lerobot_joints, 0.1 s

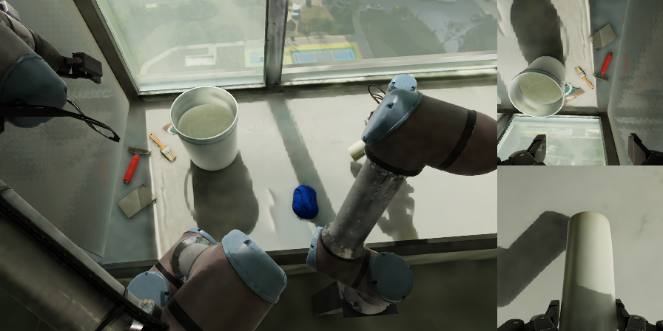R joints 59 -66 113 -142 -95 41, 541 -501 122, 4 -13 -99, 95 32 -1, 61. L joints -44 -63 -82 -104 70 41, 380 371 676, 48 0 -88, -2 100 -1, 88. Camera -93 43 1121, 48 -2 -88, -7 -100 -2
{"right_j1.pos": 59.2, "right_j2.pos": -66.4, "right_j3.pos": 113.0, "right_j4.pos": -142.1, "right_j5.pos": -94.5, "right_j6.pos": 40.8, "right_grip.pos": 70, "left_j1.pos": -44.2, "left_j2.pos": -63.2, "left_j3.pos": -82.3, "left_j4.pos": -103.7, "left_j5.pos": 70.2, "left_j6.pos": 41.3, "left_grip.pos": 100}

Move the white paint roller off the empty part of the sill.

{"right_j1.pos": 59.5, "right_j2.pos": -69.0, "right_j3.pos": 118.8, "right_j4.pos": -150.5, "right_j5.pos": -99.4, "right_j6.pos": 41.6, "right_grip.pos": 40, "left_j1.pos": -44.2, "left_j2.pos": -63.2, "left_j3.pos": -82.3, "left_j4.pos": -103.7, "left_j5.pos": 70.2, "left_j6.pos": 41.3, "left_grip.pos": 100}
